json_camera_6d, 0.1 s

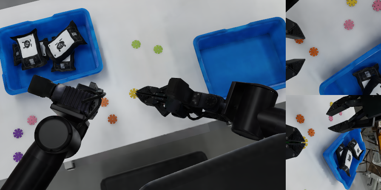R -5 -1 915, -77 -14 62, 33 -92 21, 2. L -143 26 915, 6 7 100, 34 -94 5, 43. Camera 1008, 0 -22 -97
{"right": {"position": [-0.005, -0.001, 0.915], "rotation": [-0.538, -0.367, -0.758, 0.332, -0.920, 0.209], "gripper": 0.002}, "left": {"position": [-0.143, 0.026, 0.915], "rotation": [-0.938, -0.338, 0.078, 0.343, -0.938, 0.048], "gripper": 0.043}}

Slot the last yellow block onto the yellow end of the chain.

{"right": {"position": [-0.002, -0.004, 0.916], "rotation": [-0.518, -0.434, -0.737, 0.331, -0.896, 0.295], "gripper": 0.000}, "left": {"position": [-0.177, 0.043, 0.918], "rotation": [-0.941, -0.329, 0.077, 0.335, -0.939, 0.079], "gripper": 0.044}}
